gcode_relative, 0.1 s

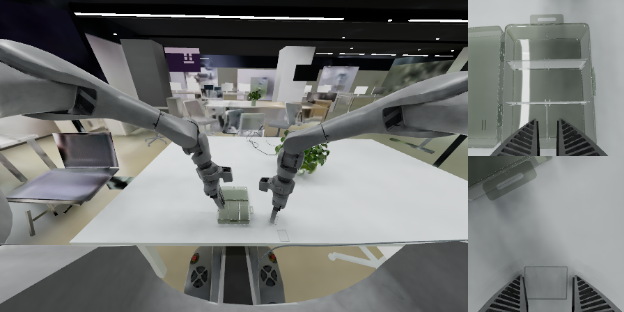R 172 -192 21, 0 0 -100, 87 -49 0, 52. L 196 65 73, -1 -25 -97, -100 3 0, 19. Base. Camera -240 24 601, 87 -2 -50, -2 -100 2

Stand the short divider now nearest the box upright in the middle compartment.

T1 G91 G1 X0.2 Y-0.3 Z-0.3 A0.0 B0.0 C0.0 S51.2
T2 G91 G1 X0.4 Y-0.4 Z3.7 A0.0 B0.0 C0.0 S20.0
